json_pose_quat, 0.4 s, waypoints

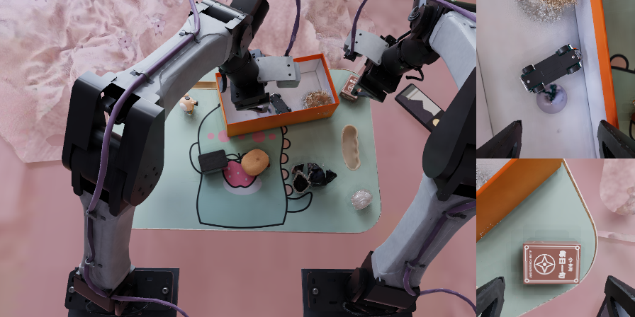R 443 -270 61, 19 28 -94, 88 -47 4, 73. L 386 -42 81, -3 -39 -92, -100 -6 5, 54. Camera 48 4 714, 30 0 -95, 1 -100 0
{"right": {"position": [0.443, -0.270, 0.061], "rotation": [0.069, -0.842, -0.512, -0.156], "gripper": 0.073}, "left": {"position": [0.386, -0.042, 0.081], "rotation": [0.154, 0.718, -0.667, 0.126], "gripper": 0.054}}

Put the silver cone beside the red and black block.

{"right": {"position": [0.437, -0.269, 0.118], "rotation": [0.068, -0.841, -0.511, -0.161], "gripper": 0.074}, "left": {"position": [0.393, -0.045, 0.100], "rotation": [0.134, 0.731, -0.652, 0.149], "gripper": 0.055}}
